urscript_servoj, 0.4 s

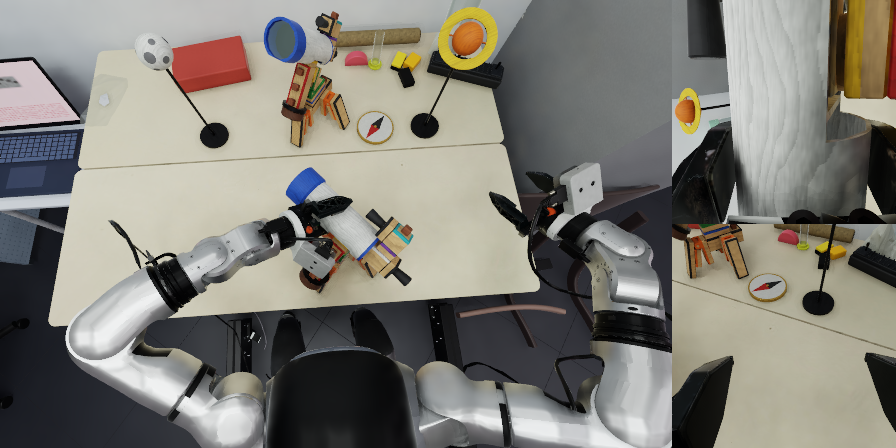R joints -52 -114 55 11 96 17 44, 317 -311 242, 80 38 -46, 42 -91 0, 75. L joints -113 72 -100 -24 -16 -6 -11, 293 -14 216, 40 -81 -43, -25 36 -90, 60. Camera 138 0 703, 27 -1 -96, -5 -100 0
servoj([-0.9160, -1.9924, 0.9629, 0.1962, 1.6674, 0.3032, 0.7725]) # right
rq_move(20) # right
servoj([-1.9787, 1.2646, -1.7519, -0.4190, -0.2724, -0.0993, -0.1938]) # left
rq_move(68) # left

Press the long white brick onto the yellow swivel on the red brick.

servoj([-2.0391, 1.2613, -1.7500, -0.5354, -0.2758, 0.0811, -0.2229]) # left
rq_move(107) # left
